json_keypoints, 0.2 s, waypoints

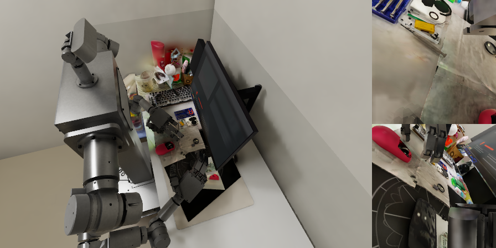R 277 -213 143, 2 89 -45, -100 -2 -8, 109, tips -62 -34 151, -95 -159 147, -70 -178 144, -6 -90 64. L 253 56 40, 22 -2 -98, 77 -61 19, 103, tips -60 58 143, -83 173 130, -61 198 127, -11 105 32. Camera 181 -537 973, 16 55 -82, 96 -28 0
{"right": {"points": [274.4, -319.9, 197.7, 341.5, -211.9, 148.4, 212.5, -214.2, 137.8], "thumb": [-61.6, -34.5, 151.2], "index": [-95.1, -158.6, 147.3], "middle": [-70.4, -178.0, 144.2], "ring": [-5.6, -90.0, 63.6]}, "left": {"points": [226.7, 58.4, 156.9, 300.1, 18.2, 51.2, 205.6, 93.2, 28.4], "thumb": [-59.8, 58.3, 143.1], "index": [-83.4, 173.0, 130.0], "middle": [-61.2, 198.4, 127.2], "ring": [-11.1, 104.9, 32.2]}}

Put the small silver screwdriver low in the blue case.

{"right": {"points": [275.1, -319.3, 199.2, 342.6, -211.4, 149.0, 211.4, -214.2, 138.9], "thumb": [-61.8, -34.7, 151.2], "index": [-94.7, -158.0, 147.3], "middle": [-70.0, -177.3, 144.2], "ring": [-5.6, -90.1, 64.0]}, "left": {"points": [226.7, 53.2, 156.7, 301.2, 12.5, 51.3, 206.0, 90.1, 28.2], "thumb": [-59.8, 58.5, 143.0], "index": [-83.2, 172.6, 130.0], "middle": [-61.0, 198.0, 127.3], "ring": [-11.1, 104.9, 32.3]}}
